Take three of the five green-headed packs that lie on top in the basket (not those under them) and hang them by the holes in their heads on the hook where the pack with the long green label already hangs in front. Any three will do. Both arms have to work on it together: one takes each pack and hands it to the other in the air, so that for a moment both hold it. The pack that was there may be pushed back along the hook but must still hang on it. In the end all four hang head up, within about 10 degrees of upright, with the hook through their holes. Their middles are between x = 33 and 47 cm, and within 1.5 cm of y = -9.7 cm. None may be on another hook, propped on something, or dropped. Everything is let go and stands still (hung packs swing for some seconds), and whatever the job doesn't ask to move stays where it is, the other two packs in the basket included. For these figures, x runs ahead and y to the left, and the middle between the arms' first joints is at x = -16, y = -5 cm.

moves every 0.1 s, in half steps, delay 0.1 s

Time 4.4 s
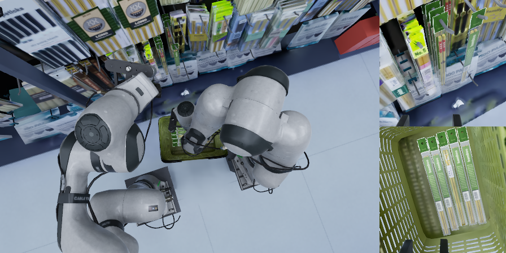C582 R503789282505599491512509599028e535619274 L464664309509581558599500484042e454619152

R499566483507482504500
R498564485507482504500
R497556489506486505500
R498542493506488505500 Le511502500
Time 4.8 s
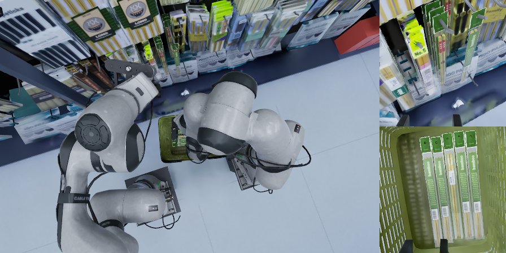C582 R503802277503600496499504600028e522630275 L464665309509581558599500484042e455619152

R500534494504490504500 Le511502500
R500528494504492501500
R498524496503494500500
R497518497501496501500
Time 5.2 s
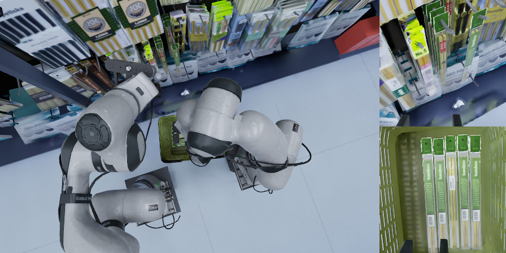C582 R503807276502600498493502600028e517637274 L464665310509581558599500485042e456619152

R499516499503496503500
R501516499
R501516496501496501500
R497516497
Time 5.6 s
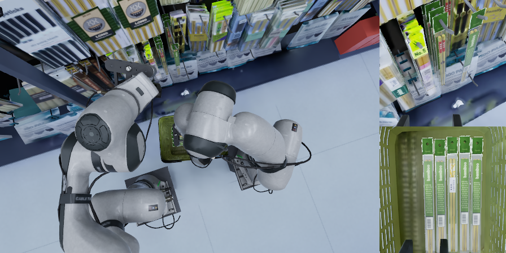C582 R503810275501600499491501600028e514640273 L464664309509581558599500484042e456620152

R500512500501498501500
R500506500
hold
hold
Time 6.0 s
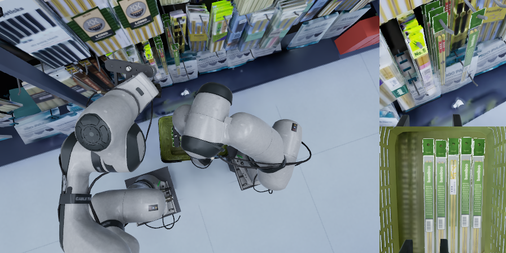C582 R503812275500600500490500599028e513643273 L464664309509581558599500484042e456620152

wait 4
R499512499
R497524497
R494552495
R493572493
R491574495
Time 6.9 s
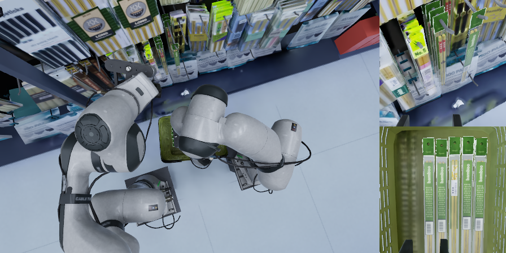C582 R503822274500600500490500599028e509652273 L464664309509581558599500484042e456620152

R490570493
R490566493
R491566492
R491570492500498500500
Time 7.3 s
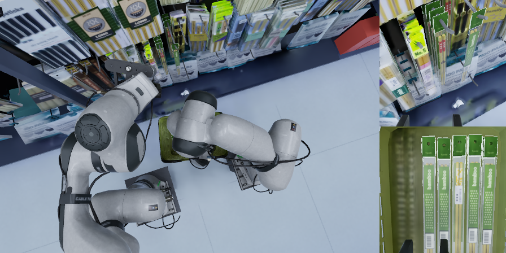C582 R502835272500600500490500599028e505667273 L464664309509581558599500484042e456620152

R490570493
R490568493
R493570493
R491572492
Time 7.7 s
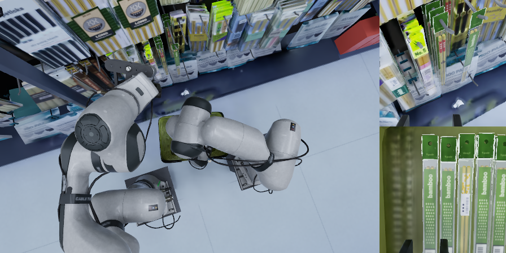C582 R500847271501600500489500599028e503679271 L464664309509581558599500484042e456620152

R491568492
R493560493
R493546496
R494538497
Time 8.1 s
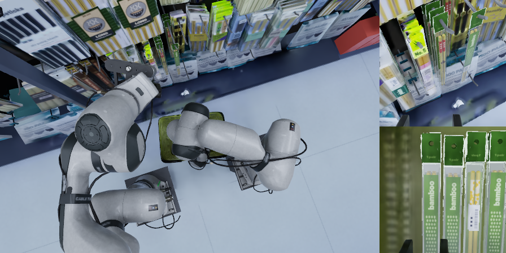C582 R499860269500600500489500599028e503691270 L464664309509581558599500484042e456620152

R496532496
R498526496
R497520497
R499518499
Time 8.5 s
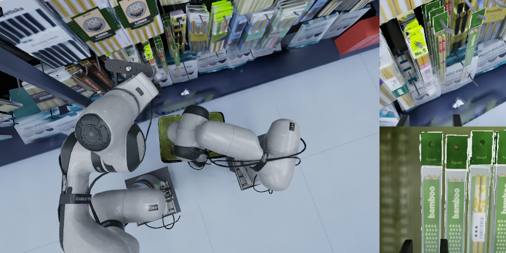C582 R498864269500600500489500599028e503695269 L464664309509581558599500484042e456620152

R499518499
R500518497
R497518497
R497514497
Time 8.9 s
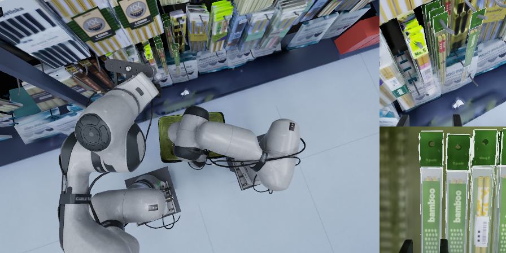C582 R498867268500600500489500599028e504697269 L464664309509581558599500484042e456620152

R499508499
hold
hold
hold
R511520500500500500484
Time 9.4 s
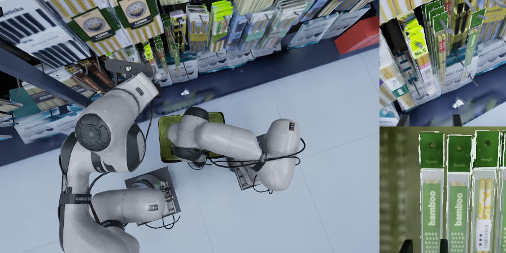C582 R498868268500600500489500599028e504700268 L464665309509581558599500484042e456620152

R518532498500500500484
R520538499500500500488
R511528500
R506518500
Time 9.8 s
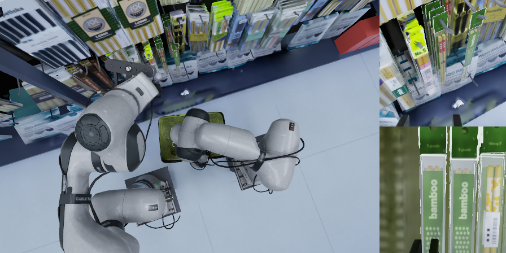C582 R502874268501600500489500599012e505705268 L464665309509581558599500484042e456620152

R501516499
R500518500
R497514500
R500508494
